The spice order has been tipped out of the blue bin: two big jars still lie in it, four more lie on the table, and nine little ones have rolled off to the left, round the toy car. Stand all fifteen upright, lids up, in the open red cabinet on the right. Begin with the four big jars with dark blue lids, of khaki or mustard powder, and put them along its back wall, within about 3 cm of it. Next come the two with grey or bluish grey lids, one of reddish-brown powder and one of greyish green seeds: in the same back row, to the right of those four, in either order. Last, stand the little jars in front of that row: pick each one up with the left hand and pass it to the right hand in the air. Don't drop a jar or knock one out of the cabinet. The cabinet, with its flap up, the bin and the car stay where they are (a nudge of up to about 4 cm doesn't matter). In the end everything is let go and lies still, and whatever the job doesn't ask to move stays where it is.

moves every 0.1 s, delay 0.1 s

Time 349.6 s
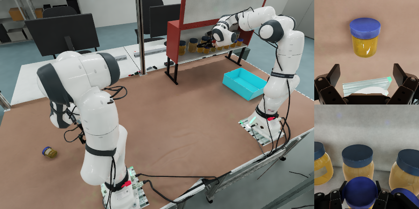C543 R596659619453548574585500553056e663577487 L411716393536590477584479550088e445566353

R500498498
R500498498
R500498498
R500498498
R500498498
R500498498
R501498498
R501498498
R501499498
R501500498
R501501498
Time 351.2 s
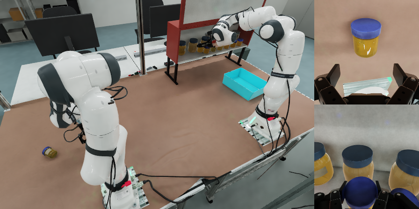C543 R596658619453548574585500553056e664576487 L411715394535591478584480550088e446565353

L502500498
L502500498
L502500498
hold
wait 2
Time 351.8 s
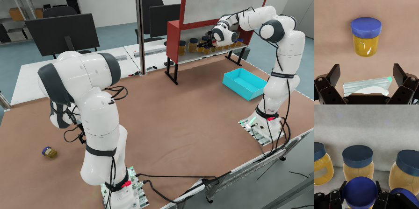C543 R596658619453548574585500553056e664576487 L411715393535591477584480550088e446565353

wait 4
R498505503
R497510505
R497515507
R498519508
R499521509
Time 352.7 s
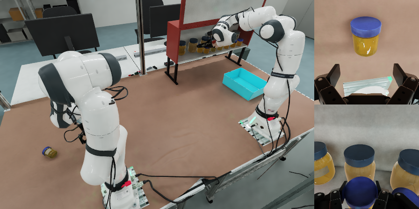C543 R595659618452547574584500554056e663576487 L411715393535591477584480550088e446565353

R500521509e484508504
R500519509e484508503
R499516507
R498512506
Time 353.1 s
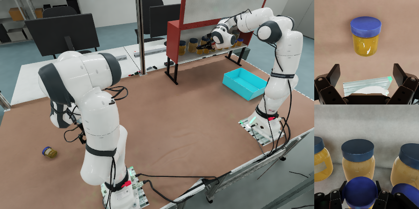C543 R595664619452547574584501554056e661577487 L411715393535591477584480550088e446565353

R499508507
R501506508
R502505509
R501505508
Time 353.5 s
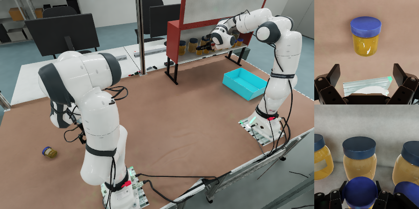C543 R595665619452547574584500554056e660578487 L411715393535591477584480550088e446565353

R499504506e491504500
R497502504500501500514e491503499
R497501502500500500514
R499499497500500500514
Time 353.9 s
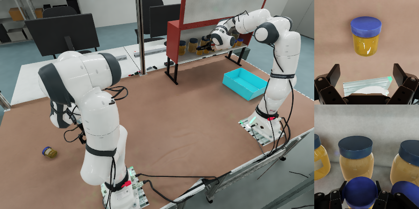C543 R595666620452547574584501554059e658578487 L411715393535591477584480550088e446565353

R504496493500500500510
R513490484
R520484473
R512479451499496499519
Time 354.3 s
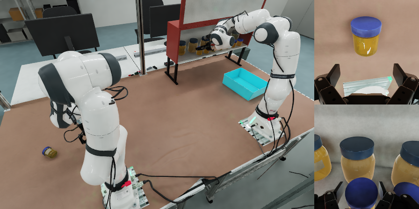C543 R596665620453547575584500553070e659577485 L411715393535591477584480550088e446565353

R503475431498492498519
R483477413497485498518
R467480402497479497505
R455485398496476497500
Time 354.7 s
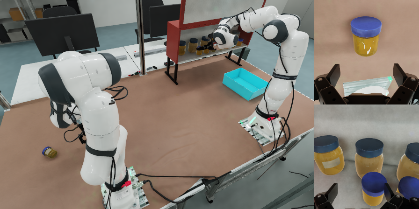C543 R591659603446548569579501562088e665572477 L411715393535591477584480550088e446565353

R451489399496475497500
R451490402498474497500
R452490404499472497500
R453488406501470498500
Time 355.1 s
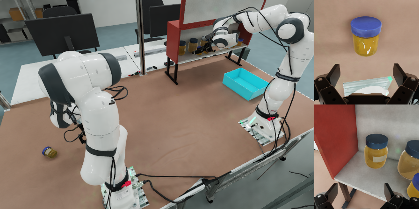C543 R572656577432552551560501580088e670568467 L411715393535591477584480550088e446565353

R455487408502468498500
R456485408503467499500
R458483408504467499500
R459481408503467500500
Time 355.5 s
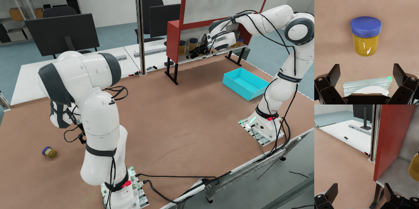C543 R553652552419552527531499595088e673566462 L411715393535591477584480550088e446565353

R460480408502468500500
R460480409500469501500
R461480410499470502500
R459483420499475502500
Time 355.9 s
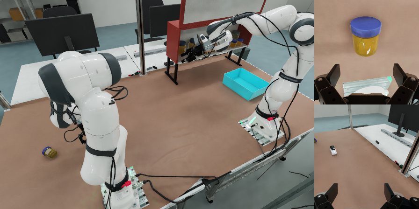C543 R538647526413550499498500600088e674566459 L411715393536591477584480550088e446565353

R456485431499479503500
R457491449500485502500
R458499465501490501500
R470505483501494499500
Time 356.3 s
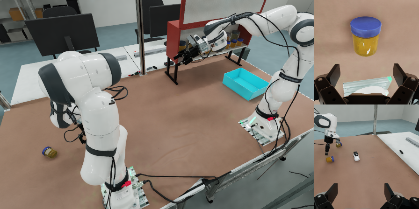C543 R527642508413546483482501598088e672566458 L411715393536591477584480550088e446565353

R482507493501497499500
R492505500
R498502501
hold
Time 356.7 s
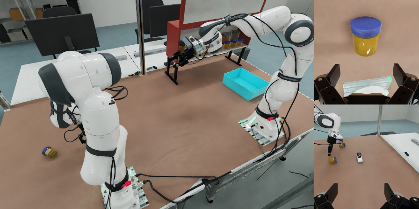C543 R520643505413546480479501598088e668567460 L411715393536591477584480550088e446565353

hold
hold
R502501499
R502501499
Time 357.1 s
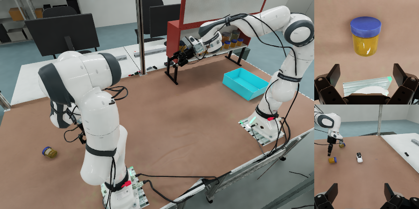C543 R520643505414546480478501598088e667567460 L411715393536591477584480550088e446565353

R502500500
R502500500
R502500500
hold
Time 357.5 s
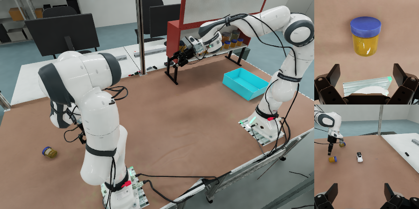C543 R520643505414547480478500597088e667567460 L411715393536591477584480550088e446565353

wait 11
L502512502
L504523503
L506537504
L509549505
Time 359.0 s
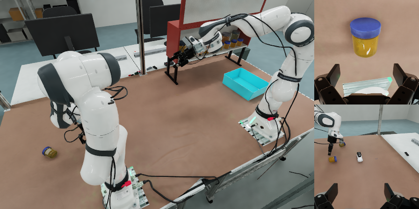C543 R521643505414547481478500598088e668567460 L411717394535591478584479550088e442566354

L510550503
L512547504
L509535503
L506525503
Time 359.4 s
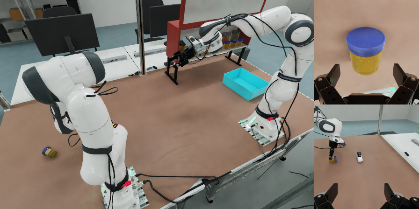C543 R521643505414547481478500598088e668567460 L414728394536591478584479549088e432568356

L502515503
L499509504
L498506504
L498506503
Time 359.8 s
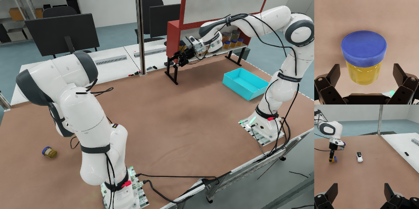C543 R521643505414547481478500598088e668567460 L415731394538590478584477550088e426570358

L498506502
L498506502
L500506502500499502460
L501505502500499500460
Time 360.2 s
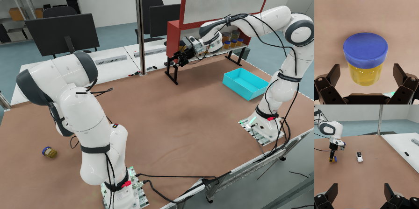C543 R521643505414547481478500598088e668567460 L414731395536591477584479550088e426570358

L502504501500499500460
L501502500500499500460
L500499500500500500460
L500497500500500500460
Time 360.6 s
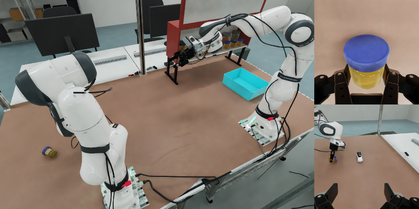C543 R521643505414547481478500598088e668567460 L414732395536591478584480551052e425570358

L499487499500500500460
L498477499500500500460
L503461504503502498490
L507445509505505497490
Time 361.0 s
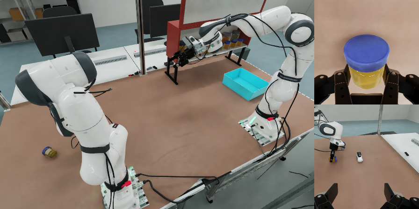C543 R521643505414547481478500598088e668567460 L415731396537590478583478552053e428569357

L523439527514513495490
L538438542520519494490
L553443554526524493490
L561447559529526492490
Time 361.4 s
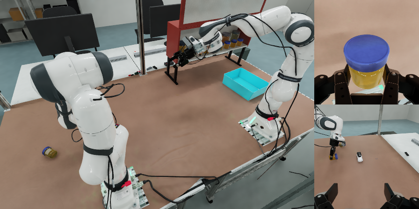C543 R521643505414547480478500598088e668567460 L423716407543590487586464536053e443566354

L563451562531526491490
L562453563532526490490
L560453565534525489490
L559452568535525488490
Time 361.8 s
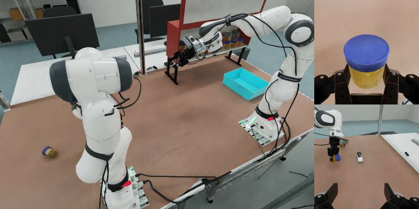C543 R521643505414547480478500598088e668567460 L440707424548588500588452506053e455565350

L559451570536524487490
L559450571537524487490
L559450573538523487490
L559452575539522487490
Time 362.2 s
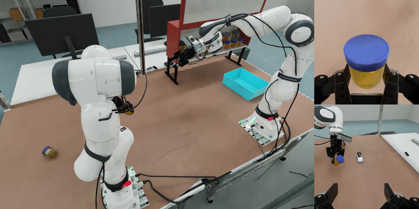C543 R521643505414547480478500598088e668567460 L458695443559580515579448469053e456565349

L559455578539521488490
L558457580539520489490
L557459584540518490490
L556460586540516492490
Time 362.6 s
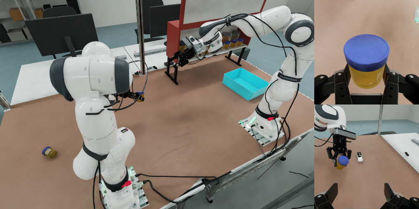C543 R521643505414547480478500598088e668567460 L475683463571565528564458436053e452566354

L557461587539514493490
L558460587538513494490
L557461580534510495490
L555461573529507495490
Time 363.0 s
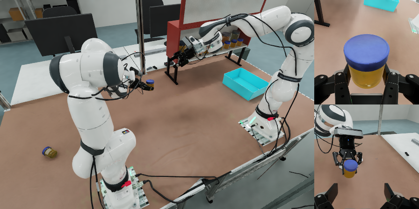C543 R521643505414547480478500598088e668567460 L494674487579549537549484414053e444570367

L547465559522504496490
L540468547516502496490
L526473532511500497490
L514477521509499497490
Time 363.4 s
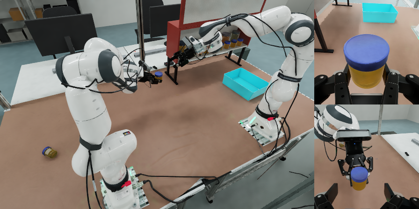C543 R521643505414547480478500598088e668567460 L507669500582542539545495411053e440574377

L506481514508499498490
L502482511507499498490
L502483510507499498490
L502483510506499498490
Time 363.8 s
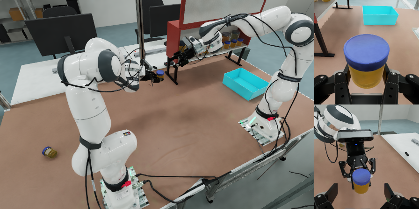C543 R521643505414547480478500598088e668567460 L508668501582541540545496411053e440575378

L502485508505499499490
L502489505503500499490
L500494502
L499497500
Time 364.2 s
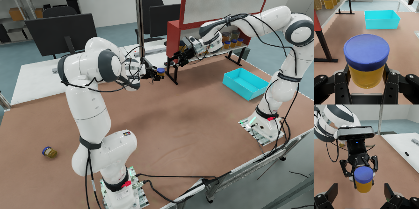C543 R521643505414547480478500598088e668567460 L508664503583538542545499411053e440575378

L498500499
L499500498
L500501498
L500501497
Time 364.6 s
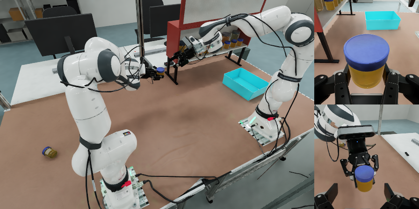C543 R521643505414547480478500598088e668567460 L508664504582538542546500411053e440575378

L500501497
L500501497
L500501497
L500501498
L500501497
L500501498
L500501498
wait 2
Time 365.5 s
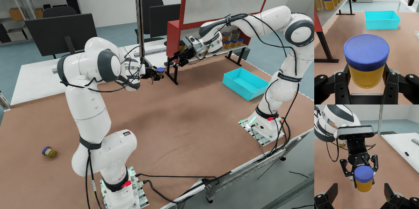C543 R521643505414547480478500598088e667567460 L508664503583538542545500411053e440575378

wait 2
R491510499
R482520498500500499500
R468528495
R456533493501500499500
R450527493
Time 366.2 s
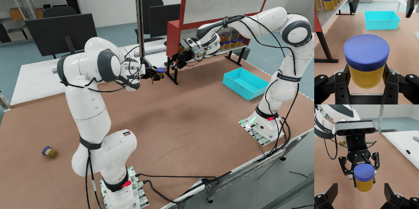C543 R516650503415550480478501597088e662569462 L508664503583538542545499411053e440575378

R449519493
R457509495
R467501497499501503500
R479495500499502503500
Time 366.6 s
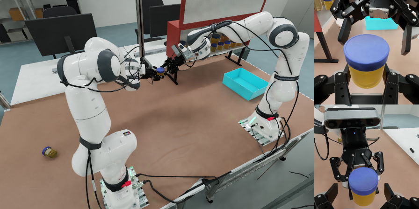C543 R504656501416551480476500597088e652573465 L508664503583538542545499411053e440575378

R488493501498502503500
R494493500498502503500
R497494499498501502500
R498495499498501502500
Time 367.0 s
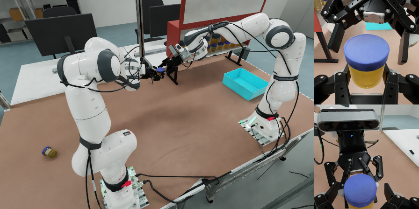C543 R501656501416551480477499597088e649575466 L508664503583538542545499411053e440575378

R498495499
R499496499498501502460
R501497500499501502460
R502498502500500501460
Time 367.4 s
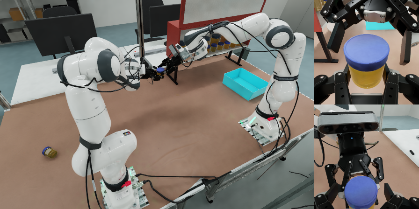C543 R500655501415549480478501598079e649575466 L508664503583538542545499411053e440575378

R504499502501500501460
R504499501501499501460
R505499501501499501460
R505499501502499501460
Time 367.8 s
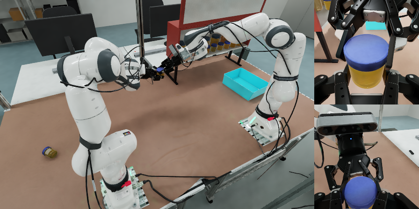C543 R500655501415549481479502598055e649575466 L508664503583538542545499411053e440575378

R505499501
R505499501
R505499501
R505499501
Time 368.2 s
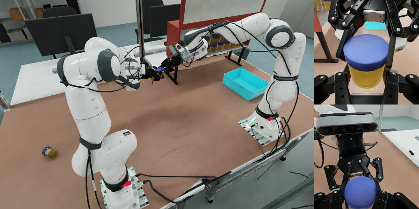C543 R500655501415549481479501598055e649575466 L508664503583538542545500411053e440575378

R505500501
R505500501
R505500501
R505500501
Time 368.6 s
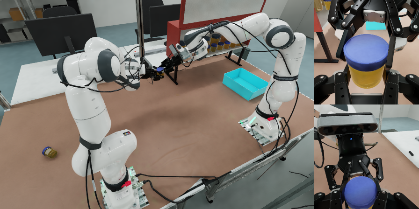C543 R500654501414548481478501598055e649575466 L508664503583538542545500411053e440575378

R505501501
R505501501
R504501501
R503501502
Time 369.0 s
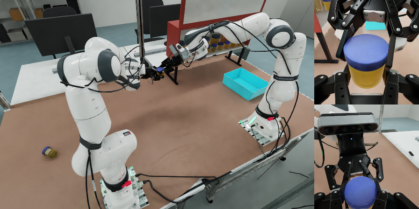C543 R501654501415548481478500598055e650574466 L508664503583538542545500411053e440575378

R503501502 L498501500500499500536
R502501502 L498501500500499500536
R502501502 L498501500500499500536
L498501500500499500527
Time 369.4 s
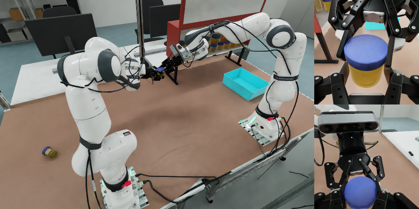C543 R502656502415549481478498597055e650574466 L508664503583538542545501411074e440575378

R497495497 L499501500499499500515
R495493493
R495493493
R495496494
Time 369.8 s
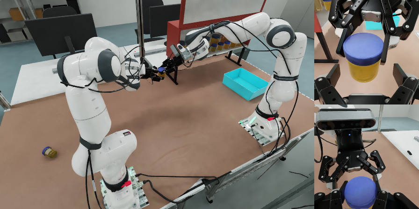C543 R503655503415549482478498598055e650574466 L508664503583538542545500411088e440574378

R496498496
R497500498
R497500501
R498500502
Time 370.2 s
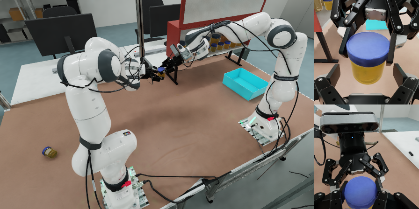C543 R502654501415549481478499597055e651574465 L508664503583538542545500411088e440574378

R498500502
R508496505 L495498498
R518492507 L491497496
R536489518499503499490 L479492490
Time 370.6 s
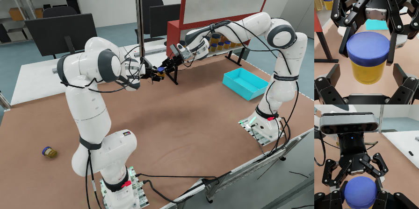C543 R502654501415548481478500598055e651573465 L508664503582538542546500411088e441574377

R554488526499505498490 L471487484
R570494542498512496490 L456489471495499499500
R579500553498518495490 L444494460489497500500
R582506561497523496490 L433506448480495501500
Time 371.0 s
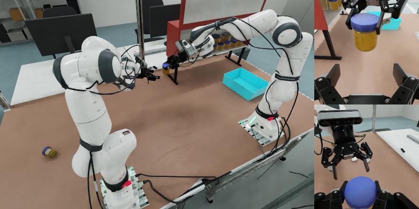C543 R513651511414549487486502599055e658571464 L498661500582538544548497412088e441572372

R581510565498527497490 L428515440474493502500
R579511566498528498490 L426520436470490502500
R577511566500528499490 L427523436469489502500
R576508566502527501490 L428524436469487502500
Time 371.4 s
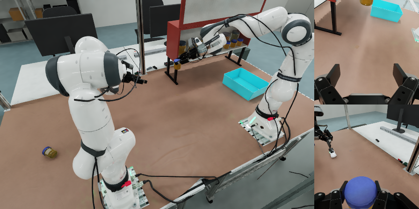C543 R538653535415551513518507598055e668567462 L472666483576550540558473424088e446567359

R576506567504527501490 L429525437469487502500
R578504566505526500490 L430525438470485502500
R579502566505526499490 L430524439470485502500
R580500563504525499490 L429524440470483502500
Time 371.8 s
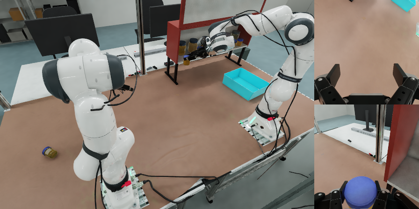C543 R559655557421549538546506588055e673566463 L448674465568564535571453448088e448565353

R580499562504525498490 L429523441471483502500
R578498563504525497490 L429523442471482503500
R576497566505525497490 L429523442472481503500
R547498573504520497490 L429523442472480503500
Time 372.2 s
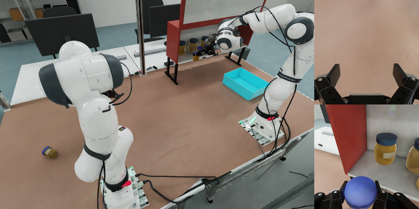C543 R582655577435547559569504573055e675566465 L425682448559575528580444481088e447565350

R520501580504516497490 L428523442473479504500
R487510577502510496490 L428523442474478504500
R464521573500505494490 L427523443474478505500
R459528560499502494490 L425524445475477506500
